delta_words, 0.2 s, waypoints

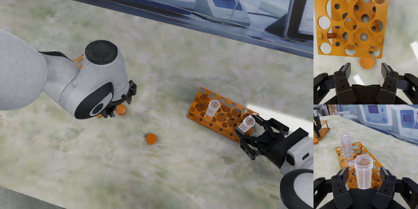R 269 778 247, -51 42 75, 82 1 57, 60. L -119 828 324, -1 100 1, 74 0 67, 58. Camera 872, 0 93 37, 100 0 0

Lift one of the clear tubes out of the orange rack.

R right 1 near 2 tipaway 0 close 41 L down 20 away 4 tipaway 0 open 1
